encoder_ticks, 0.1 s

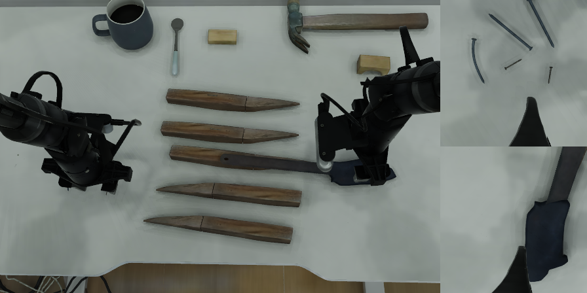R joints 15 124 -56 0 25 -80, 316 -210 77, 1 2 -100, 99 10 1, 69. L joints -11 121 -46 4 19 -10, 278 241 55, 0 0 -100, -12 -99 0, 49. Camera -5 0 842, 41 3 -91, 0 -100 -3
2215,3461,1410,2051,2327,1133,69,1919,3422,1519,2090,2262,1933,49

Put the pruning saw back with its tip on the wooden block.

2216,3465,1412,2050,2322,1134,70,1919,3422,1519,2090,2262,1933,49
